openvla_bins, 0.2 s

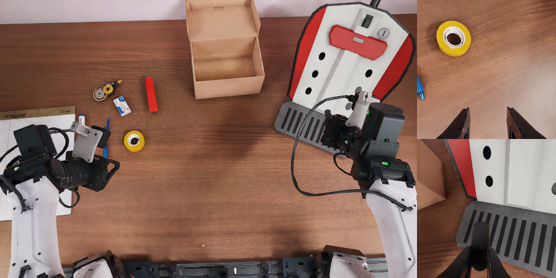R 288 -43 816, -13 -44 89, 94 24 25, 13. L -227 59 807, 43 -8 90, 89 22 -41, 29. Camera 913, 0 -35 -94

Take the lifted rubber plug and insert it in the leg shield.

134 124 130 131 136 131 0 113 132 128 112 121 104 76
